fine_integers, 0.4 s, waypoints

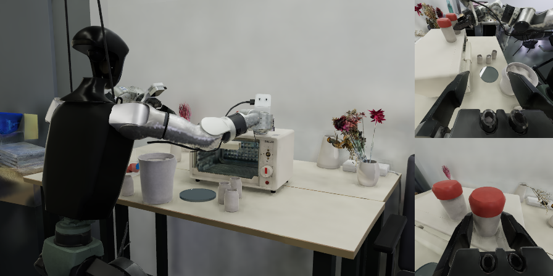R 452 -262 208, 88 42 -22, 42 -90 -2, 41. L 326 12 231, -8 -91 -41, -100 8 2, 64. Camera -730 -816 412, 83 53 -18, 54 -84 0
45226,-26237,20834,-21998,-4677,-17501,4095,32627,1164,23101,14520,-15487,9153,6420

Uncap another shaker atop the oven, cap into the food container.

45339,-25787,20730,-21892,-4796,-17456,2988,32619,1168,23109,14535,-15490,9227,6468
